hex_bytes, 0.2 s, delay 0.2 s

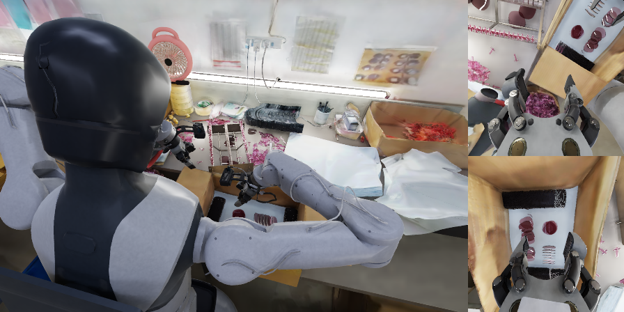R 21 737 488, -47 88 10, 25 2 97, 73. L -171 627 593, 41 90 13, 29 0 -96, 73. Camera 935, 0 71 70, 100 0 0

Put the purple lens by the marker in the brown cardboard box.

8867FA7317F384D80C635800800800800800800634
